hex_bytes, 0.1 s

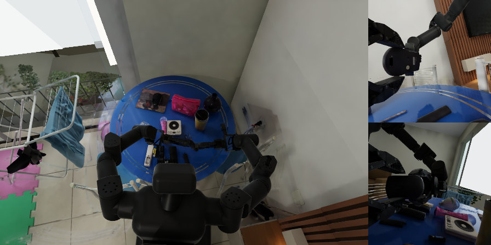R 101 1252 541, -99 9 -8, 7 96 26, 59. L 60 1251 556, 98 2 -20, 3 97 25, 69. Camera 1389, 2 87 49, 100 -2 0

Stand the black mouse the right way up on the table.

8028067FC8008008009228067F47B380D80D7F5342
